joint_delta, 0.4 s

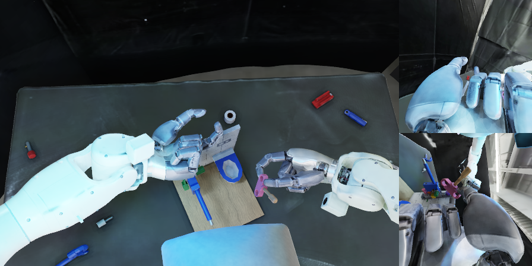R joints 115 -71 -49 114 -15 16 11, 332 -101 262, -34 94 0, -68 -25 69, 16, tips -39 -84 195, -37 -106 195, -20 -77 98, -1 -80 91, 17 -86 81. L joints 103 -57 -22 110 102 -8 -31, 448 12 344, 60 -70 39, -55 -71 -44, 30, tips -47 78 196, -45 116 196, -20 75 101, 1 78 94, 18 84 83. Camera 176 51 1037, 33 -2 -94, -6 -100 0

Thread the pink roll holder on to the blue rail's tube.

R395503490513687581465484t500500500m500500500r500500500 L500500500500500500500503t500500500i500499500r500500500
